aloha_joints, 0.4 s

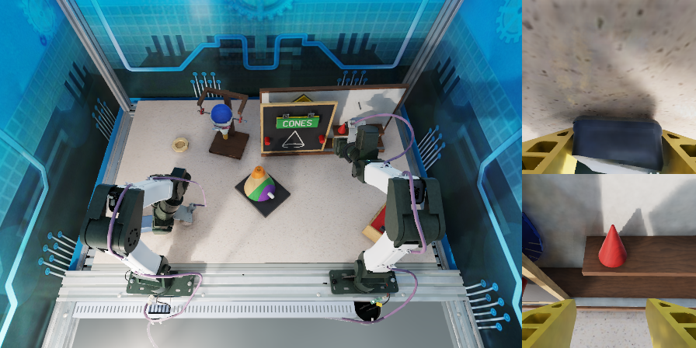R joints -1 94 48 14 -2 -2, 453 -300 123, 83 4 -55, 5 -100 0, 49. L joints -7 93 39 -46 -28 68, 200 350 17, -7 49 -87, -99 -16 -1, 51. Camera -158 -4 961, 50 0 -87, -1 -100 -1
[-0.127, 1.622, 0.686, -0.808, -0.483, 1.186, 0.55, -0.017, 1.644, 0.835, 0.238, -0.035, -0.031, 0.53]

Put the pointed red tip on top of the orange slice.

[-0.127, 1.622, 0.686, -0.809, -0.483, 1.186, 0.48, -0.013, 1.671, 0.874, 0.270, -0.026, -0.021, 0.53]
